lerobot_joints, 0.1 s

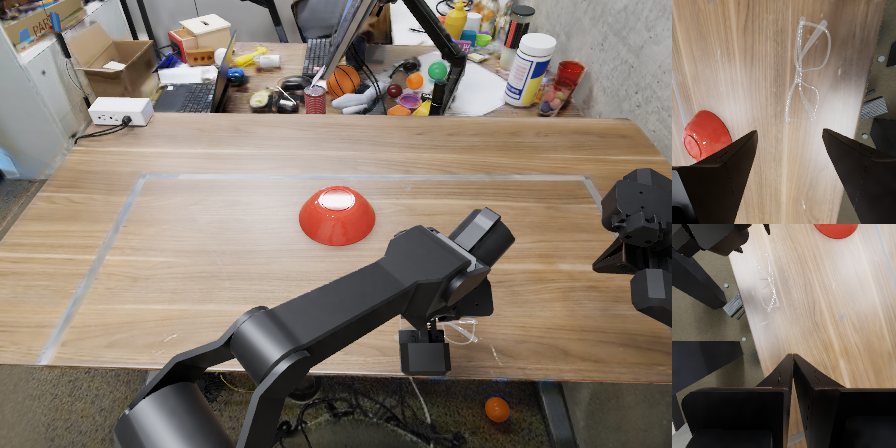R joints -17 100 105 -86 -22 -89, 342 -290 224, 24 32 -92, 94 -31 14, 0. L joints -48 119 100 -51 -17 44, 358 -71 103, 44 -5 -89, -90 -2 -44, 60. Camera 21 38 641, 68 1 -73, 1 -100 0
{"right_j1.pos": -17.0, "right_j2.pos": 100.4, "right_j3.pos": 104.8, "right_j4.pos": -86.4, "right_j5.pos": -21.7, "right_j6.pos": -88.9, "right_grip.pos": 0, "left_j1.pos": -48.3, "left_j2.pos": 118.5, "left_j3.pos": 99.7, "left_j4.pos": -50.7, "left_j5.pos": -17.5, "left_j6.pos": 44.3, "left_grip.pos": 69}

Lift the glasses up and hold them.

{"right_j1.pos": -17.0, "right_j2.pos": 100.4, "right_j3.pos": 104.8, "right_j4.pos": -86.4, "right_j5.pos": -21.7, "right_j6.pos": -88.9, "right_grip.pos": 0, "left_j1.pos": -51.0, "left_j2.pos": 119.1, "left_j3.pos": 100.2, "left_j4.pos": -52.9, "left_j5.pos": -19.1, "left_j6.pos": 49.4, "left_grip.pos": 69}
